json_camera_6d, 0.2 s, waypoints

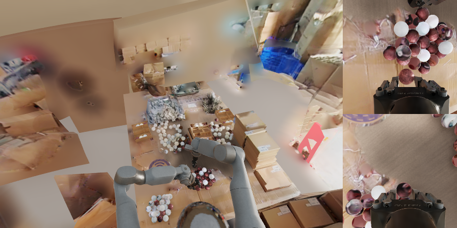R 191 424 1343, 3 71 71, 38 -66 65, 36. L 196 552 1205, 43 61 66, 89 -42 -18, 36. Camera 1310, -2 -71 -71
{"right": {"position": [0.191, 0.424, 1.343], "rotation": [-0.923, -0.253, 0.289, 0.383, -0.660, 0.647], "gripper": 0.036}, "left": {"position": [0.196, 0.552, 1.205], "rotation": [-0.170, -0.667, 0.726, 0.889, -0.422, -0.179], "gripper": 0.036}}

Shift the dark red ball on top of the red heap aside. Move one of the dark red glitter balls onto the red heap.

{"right": {"position": [0.191, 0.431, 1.350], "rotation": [-0.923, -0.254, 0.290, 0.384, -0.659, 0.646], "gripper": 0.025}, "left": {"position": [0.203, 0.560, 1.211], "rotation": [-0.172, -0.663, 0.728, 0.888, -0.424, -0.176], "gripper": 0.025}}
